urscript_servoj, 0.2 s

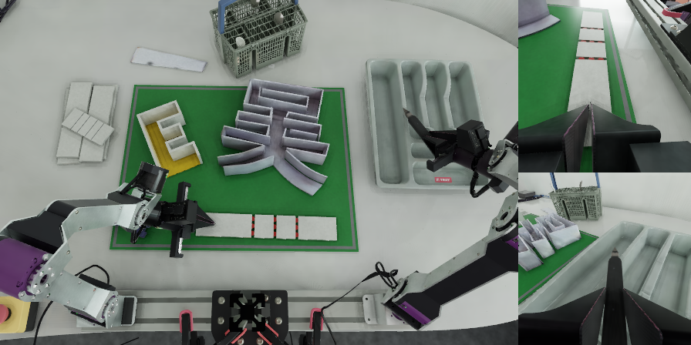R joints -38 111 57 -11 -49 -56, 383 -424 86, 68 42 -59, 51 -86 -3, 21. L joints -20 97 25 -2 43 67, 191 96 22, -3 -71 -71, -100 4 0, 0. Camera 0 -6 861, 35 -2 -94, -1 -100 1
servoj([-0.6700, 1.9306, 0.9991, -0.1891, -0.8634, -0.9733]) # right
rq_move(193) # right
servoj([-0.3473, 1.6907, 0.4444, -0.0431, 0.7418, 1.1666]) # left
rq_move(255) # left

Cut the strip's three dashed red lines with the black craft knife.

servoj([-0.6889, 1.8893, 1.0087, -0.2159, -0.8796, -0.9791]) # right
rq_move(255) # right
